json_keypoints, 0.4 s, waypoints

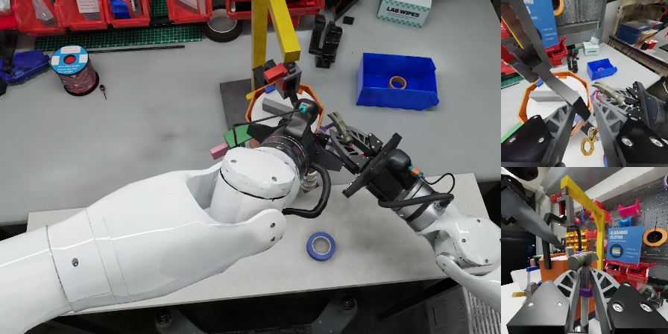R 475 -133 235, 73 66 15, 67 -74 0, 9. L 460 -78 268, 67 -38 -64, -49 -87 -1, 21. Camera 94 51 899, 44 -4 -90, -8 -100 0
{"right": {"points": [387.7, -212.4, 216.6, 465.8, -122.1, 235.2, 485.1, -143.3, 235.1]}, "left": {"points": [379.7, -32.9, 345.5, 449.7, -95.9, 268.4, 470.1, -60.1, 268.6]}}

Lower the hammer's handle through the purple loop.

{"right": {"points": [387.5, -212.2, 216.5, 448.5, -102.9, 235.2, 502.4, -162.5, 235.1]}, "left": {"points": [379.6, -32.6, 345.6, 449.5, -95.8, 268.4, 470.0, -60.0, 268.7]}}
